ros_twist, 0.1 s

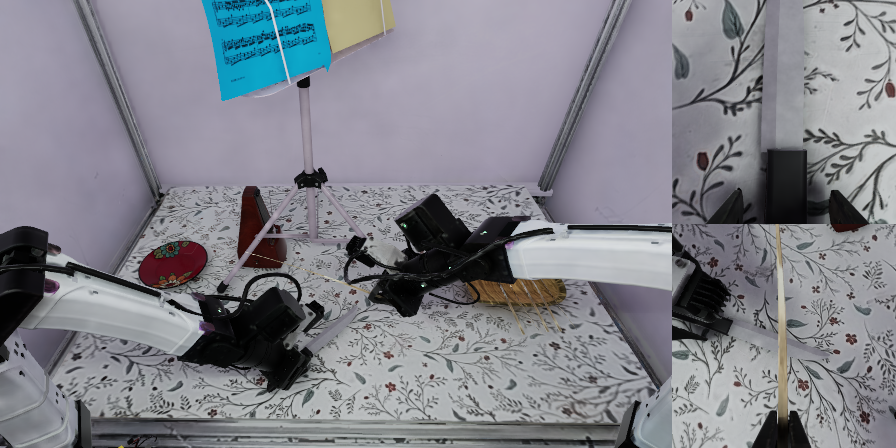R 249 -49 134, 26 58 -77, 91 -42 -1, 4. L 191 101 18, 36 -34 -87, -69 -73 0, 51. Camera -177 8 663, 76 2 -65, 2 -100 -2

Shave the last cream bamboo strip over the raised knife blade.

right_twist: {linear: {x: 0.000, y: 0.000, z: 0.000}, angular: {x: 0.00, y: 0.00, z: 0.00}}
right_gripper: {position: 0.000}
left_twist: {linear: {x: 0.000, y: 0.006, z: -0.001}, angular: {x: -0.01, y: 0.00, z: 0.04}}
left_gripper: {position: 0.048}
